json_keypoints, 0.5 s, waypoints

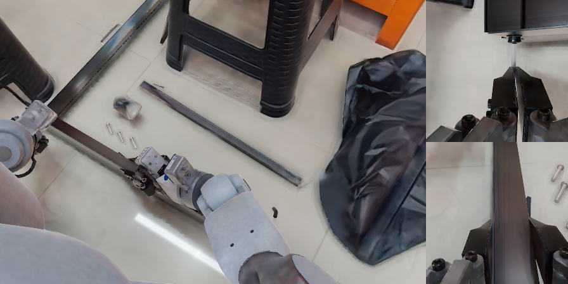R 273 85 46, -10 86 -50, 99 12 0, 28. L 205 322 42, 29 50 -82, 8 -86 -50, 3. Camera 83 -309 951, 35 27 -89, 61 -79 0
{"right": {"points": [285.4, -18.1, 106.2, 249.8, 82.4, 46.1, 297.1, 87.9, 46.2]}, "left": {"points": [170.7, 262.0, 140.3, 205.9, 312.1, 36.5, 204.0, 331.8, 47.9]}}

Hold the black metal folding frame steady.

{"right": {"points": [285.5, -18.2, 106.0, 263.5, 84.0, 46.2, 283.4, 86.3, 46.2]}, "left": {"points": [166.1, 260.9, 141.2, 201.2, 312.3, 38.1, 199.6, 329.5, 48.1]}}
